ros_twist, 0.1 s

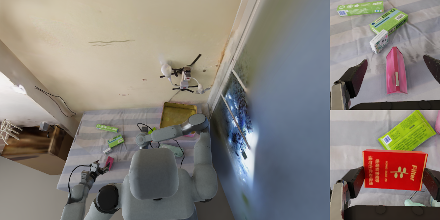R 439 81 75, 37 -1 -93, -3 -100 0, 80. L 277 390 101, 74 -20 -65, -26 -97 -1, 82. Camera -108 -35 1357, 53 -3 -85, -8 -100 -1

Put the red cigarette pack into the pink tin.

right_twist: {linear: {x: 0.054, y: -0.173, z: 0.042}, angular: {x: -0.02, y: 0.09, z: -0.12}}
right_gripper: {position: 0.039}
left_twist: {linear: {x: 0.000, y: 0.000, z: 0.000}, angular: {x: 0.00, y: 0.00, z: 0.00}}
left_gripper: {position: 0.082}
